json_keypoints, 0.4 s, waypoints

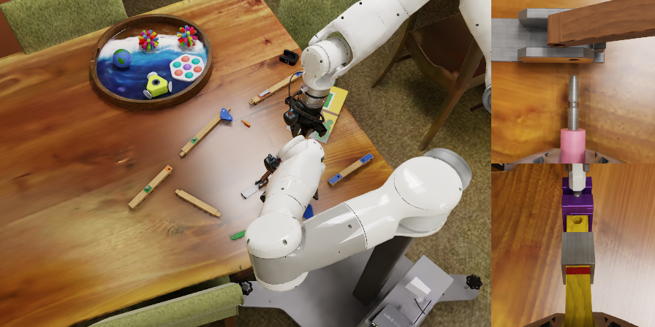R 373 78 134, 2 19 -98, 99 -13 0, 12. L 328 203 21, 26 -4 -97, -12 -99 0, 10. Camera -33 693 1204, 36 -36 -86, -71 -70 0
{"right": {"points": [370.1, 55.6, 252.0, 357.1, 80.4, 134.2, 388.7, 76.3, 134.2]}, "left": {"points": [297.6, 207.0, 136.5, 326.4, 187.7, 20.6, 330.2, 217.6, 20.5]}}

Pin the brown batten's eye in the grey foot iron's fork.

{"right": {"points": [370.9, 54.5, 246.1, 363.8, 78.4, 128.3, 383.7, 75.8, 128.3]}, "left": {"points": [300.4, 206.6, 135.8, 330.1, 192.2, 20.0, 332.7, 212.0, 19.9]}}
